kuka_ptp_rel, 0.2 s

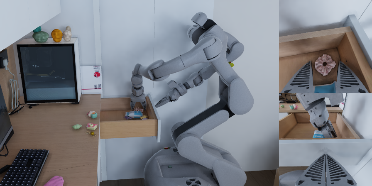R joints -132 2 3 -138 1 -1 3, 221 -243 -54, 82 0 -57, -1 -100 -1, 0. L joints -14 -4 96 -74 -41 47 -28, 348 -292 -93, -8 -46 -88, -98 19 0, 82. Camera 561 1720 768, -10 -93 -34, -99 11 0

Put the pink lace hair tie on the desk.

L: PTP_REL {A1 0.17, A2 -0.54, A3 0.42, A4 1.07, A5 0.42, A6 -0.53, A7 -0.39}
L: GRIP(42.8)
